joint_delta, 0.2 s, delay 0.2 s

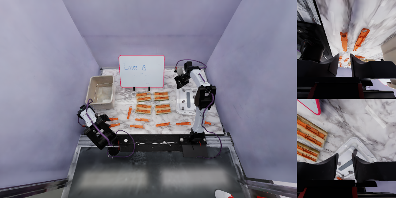R joints 4 122 108 -58 -15 -31, 453 -250 95, 26 28 -92, 60 -80 -7, 49. L joints 45 69 40 -67 9 -55, 123 354 64, 2 -18 -98, 98 17 -1, 41. Camera -169 40 957, 49 0 -87, -1 -100 0

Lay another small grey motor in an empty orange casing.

R457502396634564562501 L500500500500500500501
